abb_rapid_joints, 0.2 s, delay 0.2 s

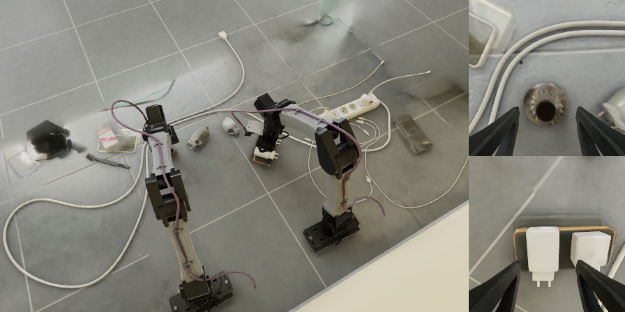R joints 7 112 82 -52 -6 -37, 389 -184 88, 13 11 -99, 70 -71 1, 56. L joints -9 138 119 -45 -4 -8, 570 171 95, 45 -1 -89, -1 -100 0, 56. Camera -93 178 1090, 43 -20 -88, -43 -90 0
T_ROB_R: MoveAbsJ [7.4,111.9,81.7,-51.8,-5.7,-37.3], vmax, fine, tool0;
T_ROB_R: g_MoveTo 56.2;
T_ROB_L: MoveAbsJ [-8.8,137.5,119.3,-45.0,-3.7,-7.8], vmax, fine, tool0;
T_ROB_L: g_MoveTo 56.0;

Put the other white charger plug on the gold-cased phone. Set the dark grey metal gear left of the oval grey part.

T_ROB_R: MoveAbsJ [7.4,109.3,84.6,-57.8,-5.7,-37.2], vmax, fine, tool0;
T_ROB_R: g_MoveTo 55.5;
T_ROB_L: MoveAbsJ [-8.9,136.1,122.6,-51.0,-3.8,-7.9], vmax, fine, tool0;
T_ROB_L: g_MoveTo 56.7;
